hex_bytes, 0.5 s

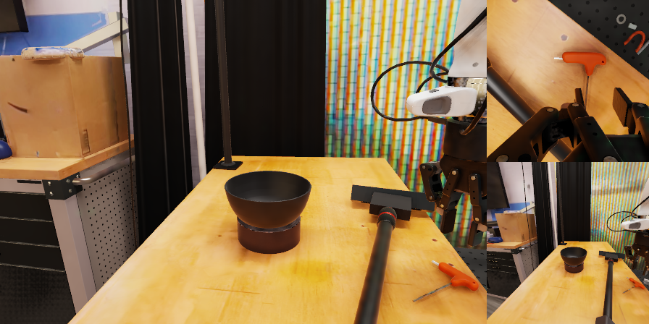R 308 239 402, 1 100 0, 40 0 -92, 36. Camera 335, -1 29 96, 100 4 0

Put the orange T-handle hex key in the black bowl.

7E78089AD7FA816808988
